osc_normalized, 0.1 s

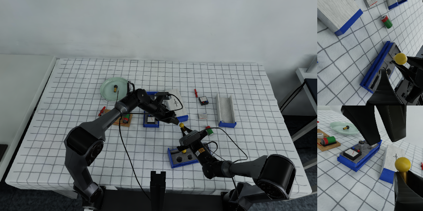R 271 -85 130, 86 43 -26, 50 -83 26, 11. L 290 -28 171, -5 -66 -75, -43 -66 61, 45. Camera -133 21 928, 55 2 -83, 5 -100 1

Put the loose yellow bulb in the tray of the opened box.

[0.000, 0.000, -0.003, 0.000, 0.000, 0.000, 0.92, 0.002, -0.019, -0.007, -0.002, 0.013, 0.004, 0.12]
